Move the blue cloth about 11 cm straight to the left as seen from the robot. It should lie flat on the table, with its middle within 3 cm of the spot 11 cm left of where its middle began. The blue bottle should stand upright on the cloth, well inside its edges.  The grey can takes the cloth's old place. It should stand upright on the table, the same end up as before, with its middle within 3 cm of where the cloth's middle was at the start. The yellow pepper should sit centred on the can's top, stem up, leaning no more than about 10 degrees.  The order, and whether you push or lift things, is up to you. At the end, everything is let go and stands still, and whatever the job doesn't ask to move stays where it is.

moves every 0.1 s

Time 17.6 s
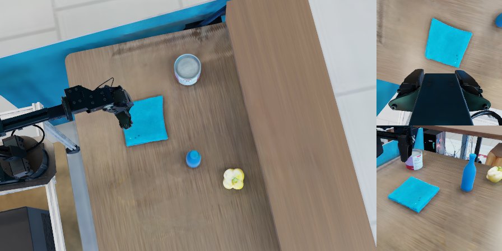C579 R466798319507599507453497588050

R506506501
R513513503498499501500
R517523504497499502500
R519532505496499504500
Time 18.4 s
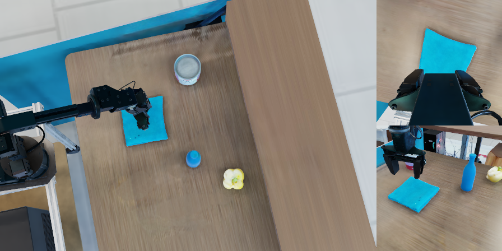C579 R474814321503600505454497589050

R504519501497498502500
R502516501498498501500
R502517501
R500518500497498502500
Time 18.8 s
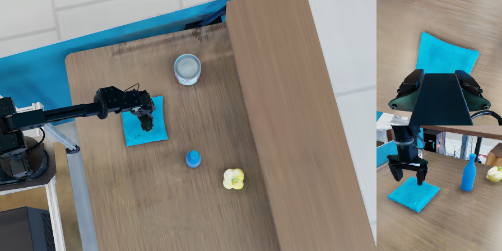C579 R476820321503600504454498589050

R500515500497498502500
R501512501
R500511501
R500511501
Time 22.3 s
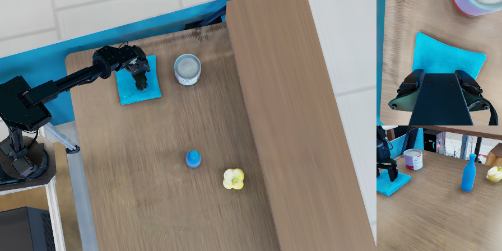C579 R471827348502600501453500588050

R496501505
R497501503
R497501501
R497500502
R497500502
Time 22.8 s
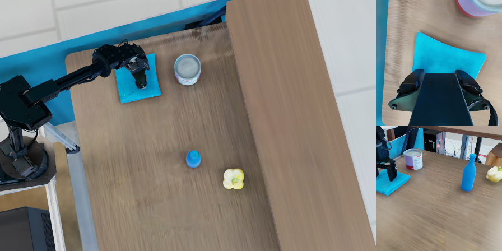C579 R470827349502600501453500588050

R497501501
R498500501
hold
hold
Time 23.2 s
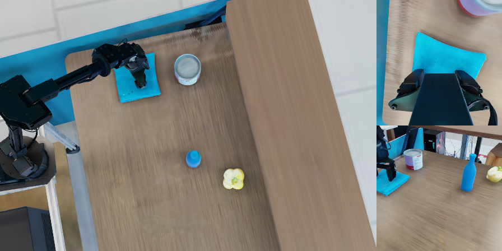C579 R470827349502600501453500588050

hold
hold
R500488500
R500475499
R514468499501500499481
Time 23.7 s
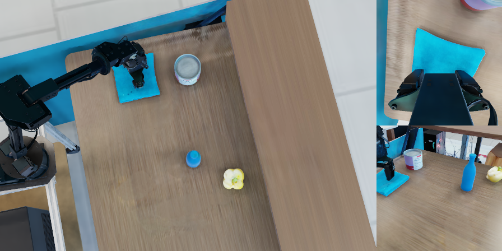C579 R469824349497600498452501588046

R529466498502499498481
R534473496502499497487
R531483494
R526489493
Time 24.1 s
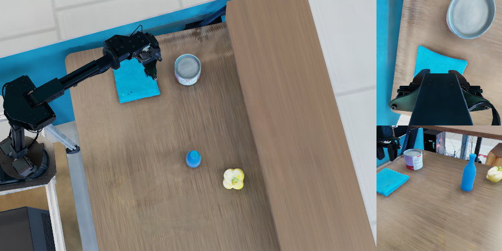C579 R479813350500600500451500587029

R519493494501499500500
R517495495
R516498495
R514499495
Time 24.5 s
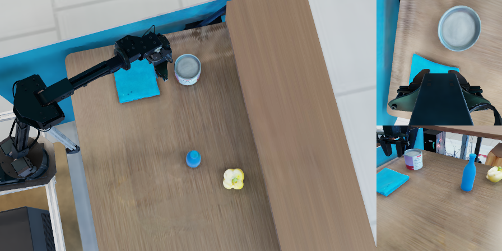C579 R484813349500600500450500586029

R511498495
R511498496
R511498496
R511498496
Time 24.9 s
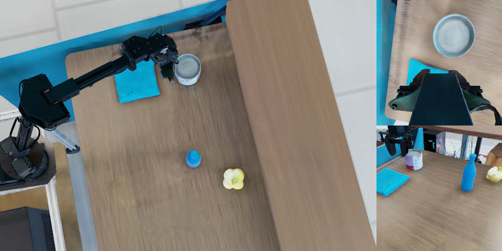C579 R488813349500600500450500586029

R510498495
R507497496
R504497496
R503496497
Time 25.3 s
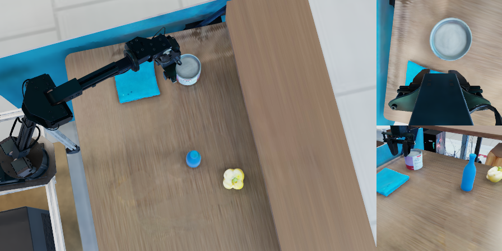C579 R489813348499600500450500587029

R504496498
R503496497
R503496497
R502497498
R501498499
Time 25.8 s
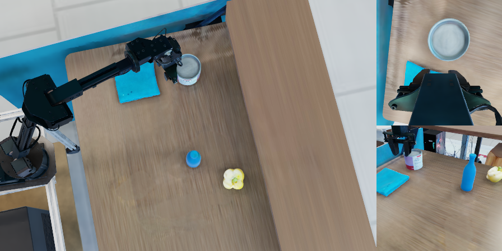C579 R490813348500600500450500586029

R501498500
hold
R512500497
R523500495
R530504493
R531509491
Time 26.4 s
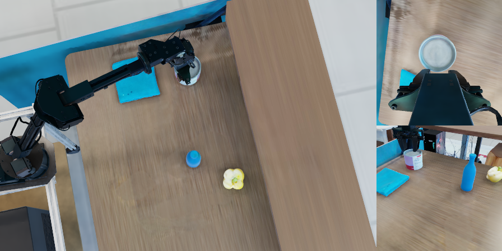C579 R499812347501600501449500586029

R528515493499500500500
R524519494
R512520497
R503520498
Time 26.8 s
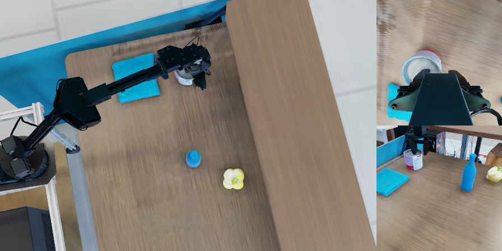C579 R506817345501600501449500586029

R500511500500500500471
R500504500500500500471
R500504500500500501486
R500504501500500500493
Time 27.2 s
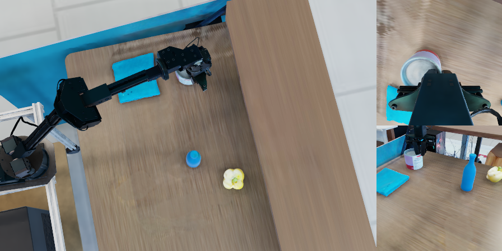C579 R507818345502600501449500586008

R500503500500500500493
R500503500500500500493
R500496500
R500488500
R498476498
R495467496
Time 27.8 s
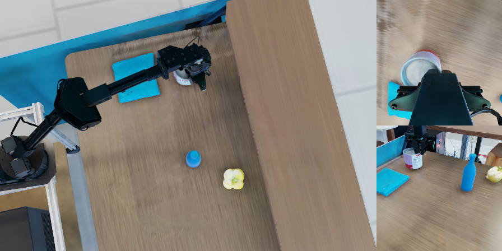C579 R505815344498600500449499586008

R498477497
R500487499
R500493500
R500496499
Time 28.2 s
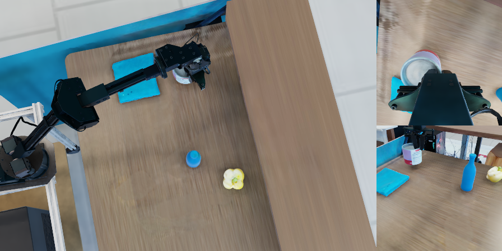C579 R505812344499600500449499586008

R500496500
R500496500
R500496500
R500496500
R500498500
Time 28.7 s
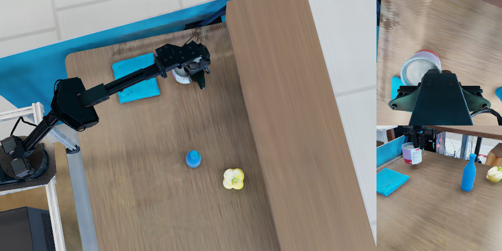C579 R505811344499600500449499586008

hold
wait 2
R496494495500502500493
R491490491500503500493
R485489481500505499493
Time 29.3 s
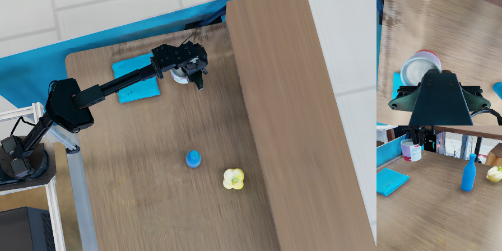C579 R503807342501600501449500586008

R478496474500505500493
R479498474500505500493
R480498474500506500493
R478499473500506500493
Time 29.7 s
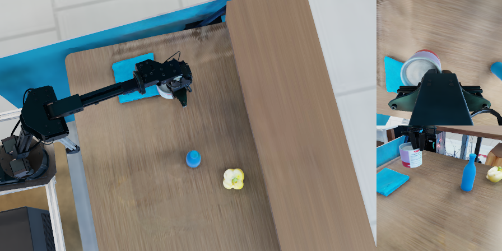C579 R494807331500600501455499589008

R478500473500506500493
R478503473500506499493
R477506473500506499493
R477506473500505500493
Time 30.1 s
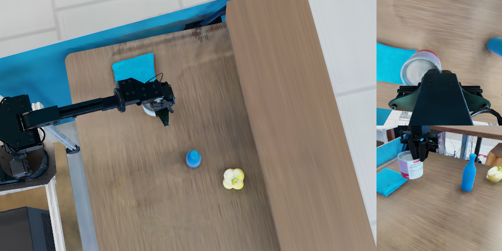C579 R485808321500600501462499592008

R482510478500504500493
R487513483500504500493
R490514487
R491512490
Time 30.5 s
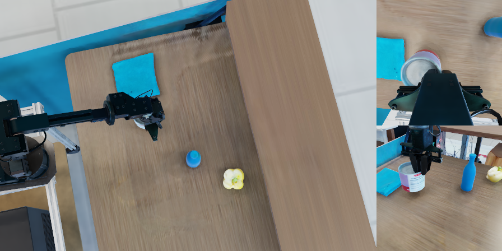C579 R480812314500600501466499594008

R493509492500502500493
R496509495
R498509498
R499510499
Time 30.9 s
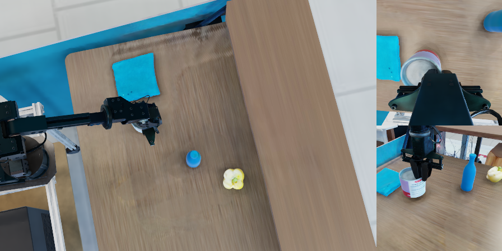C579 R479815313500600501467499594008

R499510499
R499511500
R498511499
R499508499499500500517
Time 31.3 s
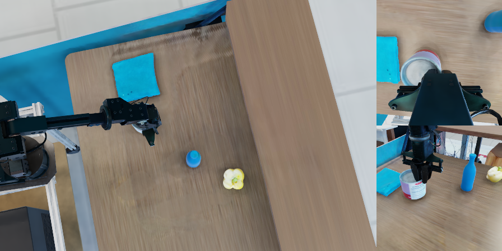C579 R479816313502600501467500594009

R499505500499500500517
R499504500500500501512
R499504499
R499504499
